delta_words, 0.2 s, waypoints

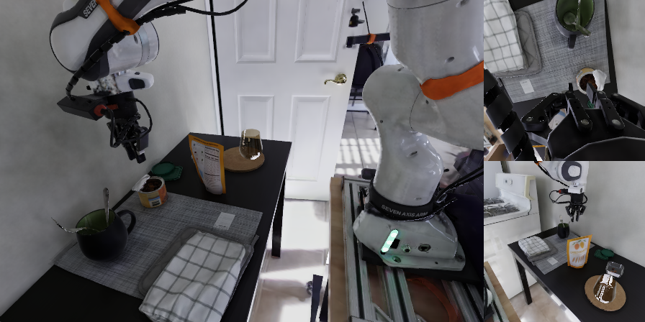R -286 326 553, 4 100 -3, -82 5 57, 32. Camera 534, -2 54 84, 100 4 0

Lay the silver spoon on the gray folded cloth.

R right 1 up 4 near 15 tipnear 8 cw 18 tipright 1 open 1
